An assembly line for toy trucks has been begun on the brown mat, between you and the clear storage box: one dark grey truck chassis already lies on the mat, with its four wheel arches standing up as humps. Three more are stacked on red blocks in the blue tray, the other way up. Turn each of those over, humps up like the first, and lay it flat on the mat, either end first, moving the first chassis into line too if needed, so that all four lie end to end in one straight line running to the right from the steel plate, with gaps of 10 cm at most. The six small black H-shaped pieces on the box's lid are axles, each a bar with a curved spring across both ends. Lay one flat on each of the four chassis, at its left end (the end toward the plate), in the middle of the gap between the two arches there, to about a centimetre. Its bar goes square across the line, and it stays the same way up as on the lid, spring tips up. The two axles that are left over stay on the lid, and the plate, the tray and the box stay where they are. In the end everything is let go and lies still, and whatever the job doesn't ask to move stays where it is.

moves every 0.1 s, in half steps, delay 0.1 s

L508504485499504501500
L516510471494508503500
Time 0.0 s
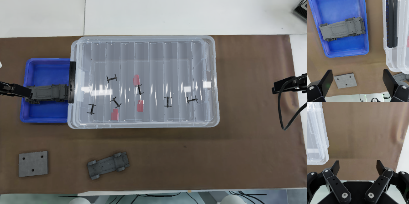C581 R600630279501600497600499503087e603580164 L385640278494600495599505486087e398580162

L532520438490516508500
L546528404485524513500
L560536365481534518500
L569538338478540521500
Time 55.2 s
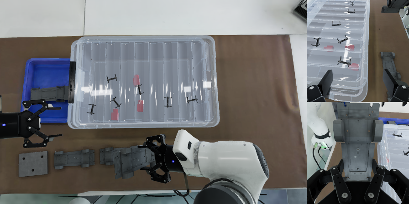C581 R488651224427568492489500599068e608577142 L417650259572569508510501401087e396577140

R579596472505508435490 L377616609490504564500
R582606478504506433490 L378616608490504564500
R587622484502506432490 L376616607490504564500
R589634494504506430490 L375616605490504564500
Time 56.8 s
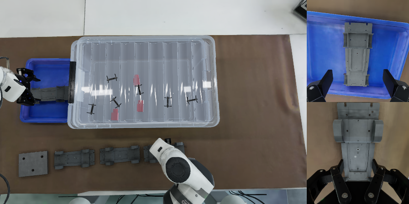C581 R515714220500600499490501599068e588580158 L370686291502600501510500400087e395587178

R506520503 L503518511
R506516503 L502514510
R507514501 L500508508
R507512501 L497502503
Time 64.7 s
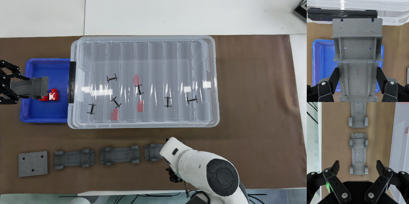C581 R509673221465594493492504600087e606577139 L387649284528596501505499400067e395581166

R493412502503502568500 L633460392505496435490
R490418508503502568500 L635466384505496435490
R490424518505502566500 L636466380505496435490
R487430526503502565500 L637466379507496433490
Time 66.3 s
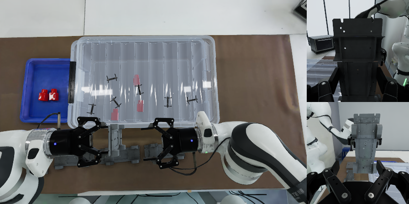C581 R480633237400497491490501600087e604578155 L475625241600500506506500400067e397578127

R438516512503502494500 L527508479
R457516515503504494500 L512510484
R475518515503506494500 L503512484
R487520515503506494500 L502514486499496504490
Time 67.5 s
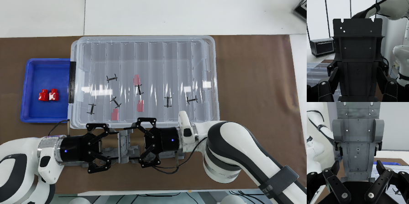C581 R472635239400500491491499600087e597579157 L477626238600500509509501400067e396578124

R504498501 L500500506
R504498501 L500500506
R504498501 L500500506
R504498498 L500500506
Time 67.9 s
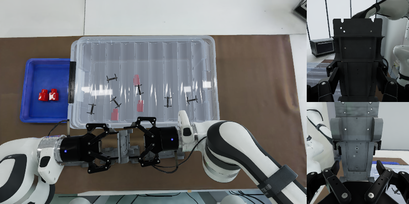C581 R472635239400500492492499600087e597579158 L477626238600500509509501400067e396578124

R503498497 L500500506
R501498496 L500500506
R501498496 L500500506
R503498497 L500500506
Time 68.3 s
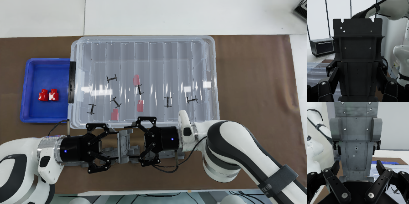C581 R472635239400500492492499600087e597579158 L477626238600500509509501400067e396578124

R503498497 L500500506
R503498497 L500500506
R503498497499500501460 L500500506
R503498497499500501460 L500500506
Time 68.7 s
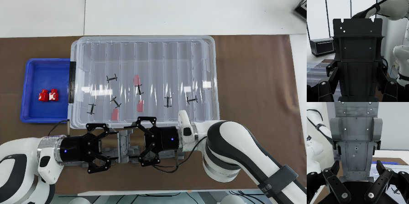C581 R472635239400500492492499600086e597579158 L477626238600500509509501400067e396578124

R503498497499500501460 L500500506
R504498498500500500460
R503498497500500500460
R503498497500500500460
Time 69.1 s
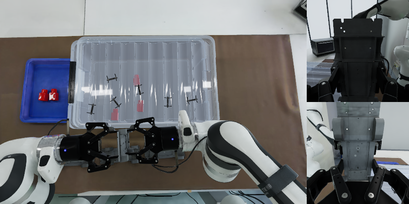C581 R473635239400500492492499600068e597579158 L477626239600500509509501400067e396578124

R501498496500500500460
R501498496
R501498496
R501498496
R500498494
R500498494
R500498494
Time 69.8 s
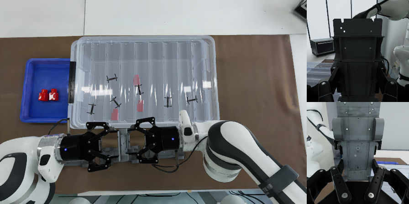C581 R473635239400500492492499600068e597579157 L477626239600500509509500400067e396578125

R498498496
hold
hold
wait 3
L499502499499500501514
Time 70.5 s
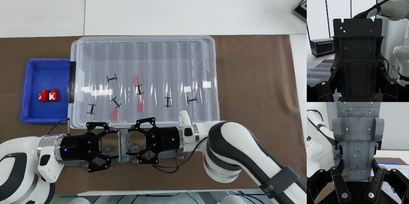C581 R473635239400500493493499600068e598579157 L478626239600499508508500400067e396578125

L499502499499500501510
L499502499499500501510
L499502499499500501505
R503504506
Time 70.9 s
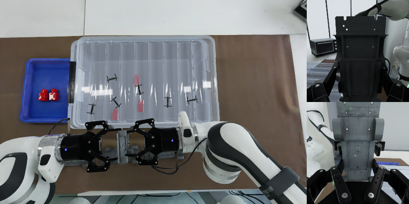C581 R472634238400500492492499600068e598579157 L478626239600499508508500400077e396578125

R505506507
R505506507
R505506507
R505504507
R503504506
R502504504
L480500501500500506500
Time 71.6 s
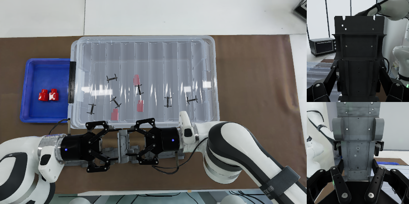C581 R473635239400500492492499600068e598579157 L478627239600500508508500400077e396578125

L465500503501500511500
R511508497500500494490 L427496506500498521500
R521512492501500487490 L396492508499498528500
R549522482501500472490 L363488508495494538500
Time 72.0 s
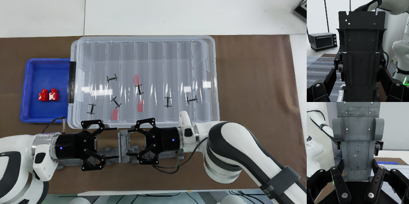C581 R473636238400502492492499600068e599578156 L470629241599511508508499400077e397578124

R572526474501502460490 L346488509491490546500
R602524465500504449490 L366494514483482549500
R621524456501504442490 L393500517477474549500
R631526448503506438490 L439512523472466545500
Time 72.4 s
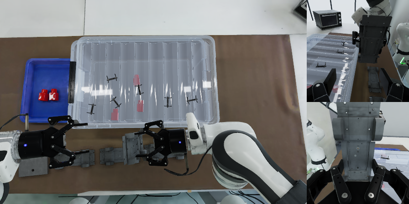C581 R485644235405528490489500599068e607578151 L447630244592537513516493402077e398579119

R635530447505506437490 L470522530470460543500
R636538448507508436490 L489528533468456541500
R636546454507508436490 L495530533468454538500
R640558462508508434490 L492528533468454538500
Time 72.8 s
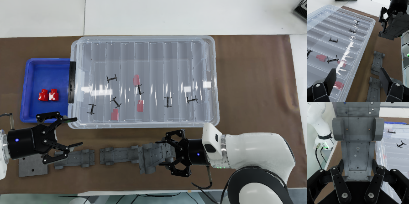C581 R508651227423563491489500599068e620579137 L442636250574563523543481412077e403580117

R643566468508508434490 L489528533468454538500
R646576473507506436490 L488528535468452538500
R648582480505508437490 L488528537468452538500
R647590490506508440490 L488530540466454537500
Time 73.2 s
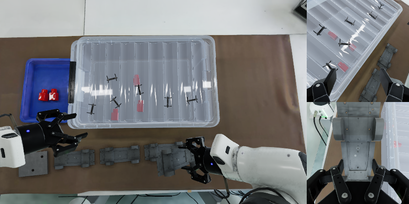C581 R527662223446584494489500599068e622581128 L440640254555579526565478427077e408580118

R644594496506506443490 L490532547466454537500
R642596502506506446490 L490534553466454534500
R639596505506506449490 L491536557466454534500
R633600508506506452490 L494536557465456533500
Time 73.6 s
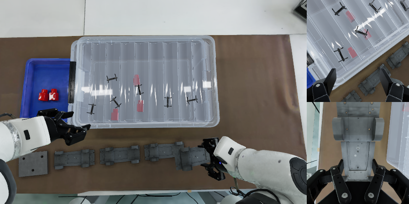C581 R550678223473596497489500599068e619581123 L437645259530593522586484451077e413580124

R628604511505506453490 L497536554462456533500
R601612516507506460490 L500540548462460530500
R577620519507506469490 L499546545463462526500
R546618520506504478490 L503566538470470518500
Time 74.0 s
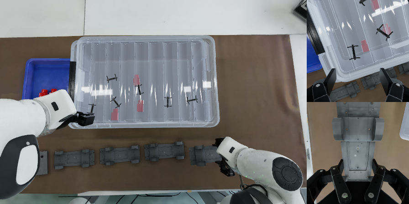C581 R568694223493600498490501600068e615580124 L435650265506599510597497475077e413578138

R526614519503504484490 L504586531476478511500
R511598518504504490490 L508590518483488504500
R504582520503504494490 L509584508489494501500
R499562518504504496490 L509564505
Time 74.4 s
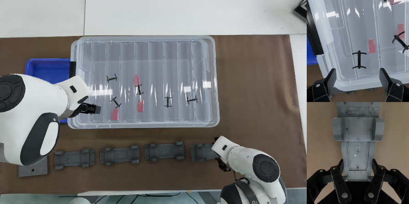C581 R571710222498600499490501600068e610578133 L435662269500600501599500485077e410578150

R499544518503504497490 L507552501
R499528518504504498490 L506538497
R499518518506504497490 L505530494
R499508518506504497490 L505522494
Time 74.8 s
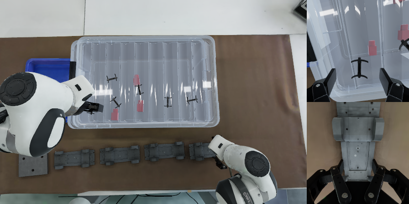C581 R571716223499600498490502600068e607577139 L435667270501600500599499485077e408578154

R498504517506504497490 L507518495
R498502517504504498490 L507516495
R498502517504504498490 L507516495
R498502517504504498490 L507514495
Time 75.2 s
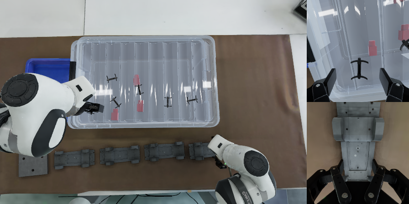C581 R571716223499600498491502600068e606577140 L435669269501600500599499485077e408578154

R498502517504504498490 L504510496
R499502516 L501506499
R499502510
R499502507
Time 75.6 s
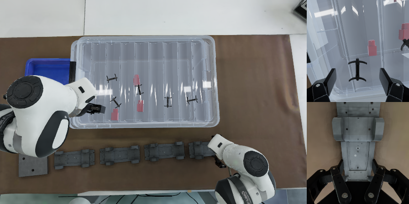C581 R571717224500600500492500600068e606577140 L435670269500600500599500485077e408578154

R499500507
R499498504
hold
hold
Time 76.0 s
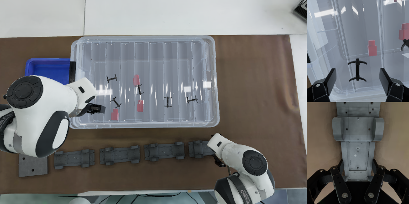C581 R571717225500600500492500600068e605577141 L435670269500600500599500485077e408578154

hold
hold
R501500499500500500514 L500498500500500500460
R501500499500500500510 L500498500500500500460
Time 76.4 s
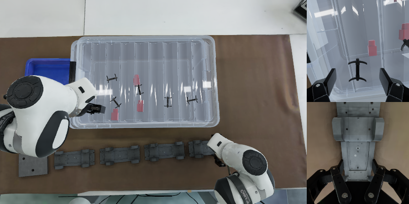C581 R571717225500600500492500600068e605577141 L435670269500600500599500485076e408578154

R500500497500500500510 L500498500500500500460
R500500497500500500505 L500498500500500500460
L500498500500500500460
L500498500500500500465
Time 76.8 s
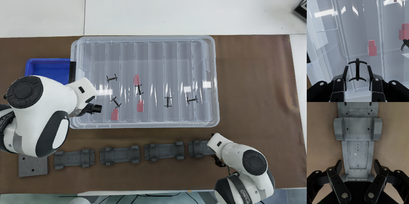C581 R571717225500600500492500600078e605577141 L435670269500600500599500485029e408578154

L500498500500500500471
L500498500500500500471
L500498500500500500471
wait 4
R500482497
R501466499
R500424497
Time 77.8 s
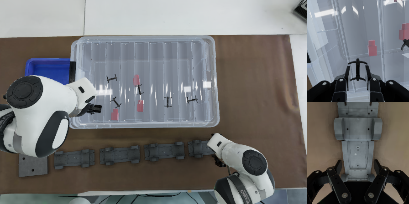C581 R571717225500600500492500600078e606577139 L435670269500600500599500485029e408578154

R499384499
R492342500 L500480500
R486314498504498501500 L500464500
R476304494504496501500 L491432481
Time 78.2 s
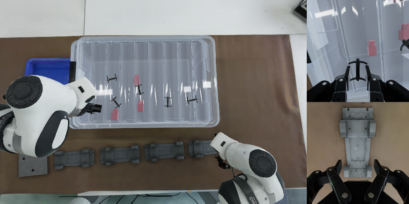C581 R571700226501600499492501600078e610579130 L436668270501600501599499485029e409578153

R466304490503494503500 L479406457497496500490
R452316505502492504500 L454420407496492502490
R440328524500492503500 L438442363496488499490
R425360565497492503500 L425474330497486497490
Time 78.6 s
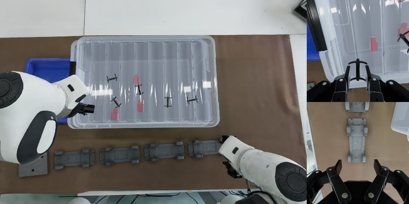C581 R566671226501600502490498599078e614581120 L430657263499600498599501490029e411578145

R413388599494492503500 L416498310499486499490
R405430635493492502500 L411516303500486497490
R400464658489492501500 L411526303500486497490
R398486672487490499500 L410546316501486496490
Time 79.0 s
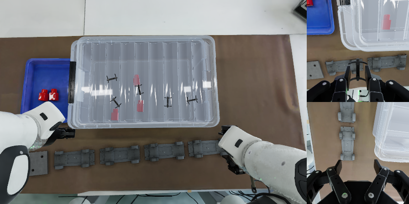C581 R556654241500600506488494599078e609579131 L416655239498600496600502499029e417581123

R401494678487490499500 L411562327501486496490
R406500669489488501500 L409594356503490494490
R414502657492488500500 L408620379503494494490
R431528624492488500500 L408646417504498496490
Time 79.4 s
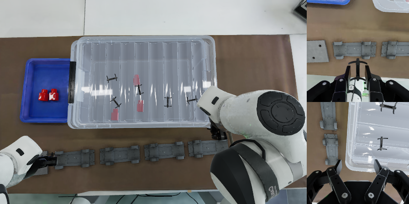C581 R544655266500600503486497599078e598579155 L401665218500600494600501507029e421588105

R448552593494490500500 L405662447
R466564555494490500500 L409664466
R479568532496490502500 L415658474
R487552518500490503500 L433644482
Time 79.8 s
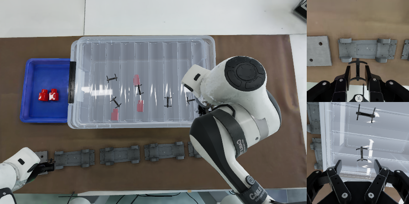C581 R538664276501600500485501599078e591583169 L388687212501600497600500508029e421589103

R491538510500492503500 L448634488
R493524505500492503500 L464616492
R494516503500492503500 L474602493
R494510503502492504500 L481578494
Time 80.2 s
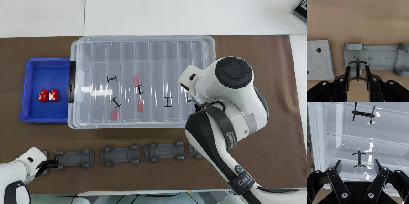C581 R538669277501600499485501599078e590584172 L383704211500600497600500508029e418584111

R493508505502492504500 L485562492
R494508503502492504500 L488542492
R494506503500492503500 L488530492
R494506503500492503500 L488520492
